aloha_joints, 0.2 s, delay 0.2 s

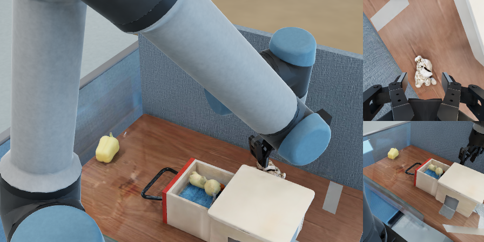R joints -213 -77 126 -146 -81 86, 498 -117 83, 19 6 -98, -87 47 -14, 54. Camera -243 -324 717, 69 41 -59, 51 -86 0
[-3.713, -1.349, 2.200, -2.548, -1.422, 1.493, 0.63]

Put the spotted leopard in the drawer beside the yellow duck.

[-3.716, -1.334, 2.196, -2.558, -1.416, 1.491, 0.63]
